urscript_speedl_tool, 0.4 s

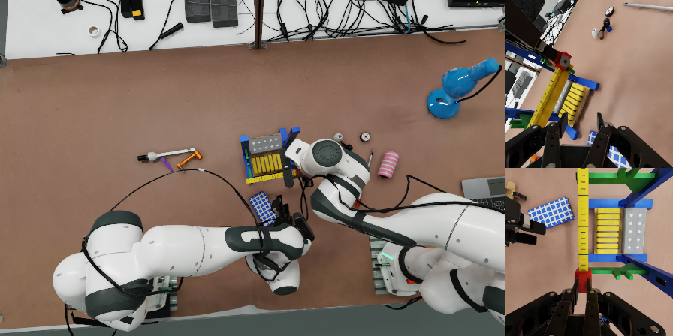R 181 997 132, 0 100 2, -17 -2 98, 16. L 115 1055 18, 8 67 74, 50 61 -61, 52. Camera 1203, 0 99 14, 100 0 0

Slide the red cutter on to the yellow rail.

speedl(in_tool([0.000, 0.000, 0.000, 0.00, 0.00, 0.00]), a=5) # right
rq_move(255) # right
speedl(in_tool([0.000, 0.000, 0.000, 0.00, 0.00, 0.00]), a=5) # left
rq_move(102) # left
